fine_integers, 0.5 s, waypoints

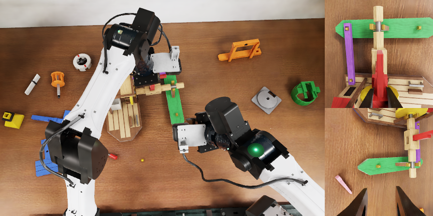R 251 -60 202, 47 42 -78, 84 6 54, 26. L 405 44 207, 16 -22 -96, -98 -10 -14, 11. Camera 19 32 914, 37 -2 -93, -4 -100 0
25128,-6036,20234,18334,22111,10026,2609,40523,4361,20682,22531,-20623,4203,1129

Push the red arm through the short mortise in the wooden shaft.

25208,-6117,20223,18415,22105,9960,2678,40303,4453,21308,22550,-20543,4463,0
